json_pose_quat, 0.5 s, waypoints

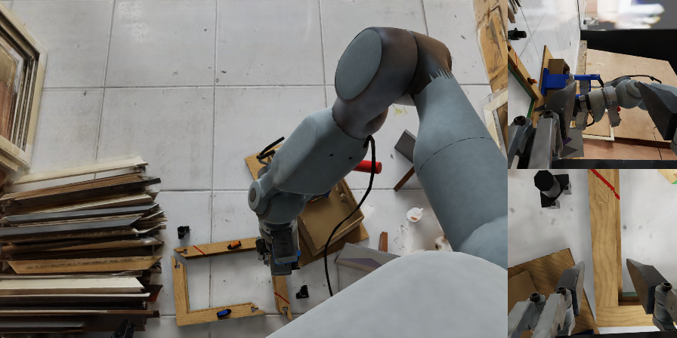R 274 -134 32, -19 7 -98, 37 93 -1, 43. L 283 191 218, 62 -78 0, 0 -1 100, 59. Camera 105 27 1190, 32 -18 -93, -50 -87 0
{"right": {"position": [0.274, -0.134, 0.032], "rotation": [0.102, -0.190, -0.976, -0.015], "gripper": 0.043}, "left": {"position": [0.283, 0.191, 0.218], "rotation": [0.666, 0.670, 0.229, 0.234], "gripper": 0.059}}

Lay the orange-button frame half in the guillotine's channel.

{"right": {"position": [0.272, -0.132, 0.019], "rotation": [0.102, -0.187, -0.977, -0.017], "gripper": 0.037}, "left": {"rotation": [0.664, 0.670, 0.232, 0.236], "gripper": 0.060}}
